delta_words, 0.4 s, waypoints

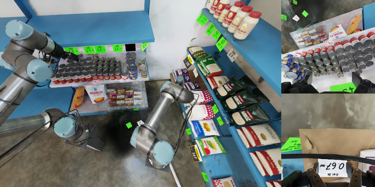R 513 1247 872, 31 93 21, -10 -18 98, 64. L -442 515 599, 10 87 48, -98 -1 22, 88. Camera 1453, 0 84 55, 100 0 0

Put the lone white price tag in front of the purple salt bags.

R right 0 open 17
